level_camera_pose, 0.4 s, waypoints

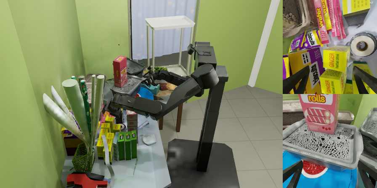R 17 1090 1809, -92 36 15, 16 0 99, 100. L -218 1124 1379, -31 89 34, 91 38 -15, 81. Camera 1295, 0 56 83, 100 0 0
R504773702408536515516500599100 L446781595469589534591538485081

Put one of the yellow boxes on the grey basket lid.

R504772703408536515516500599099 L445780597468588534591539484081
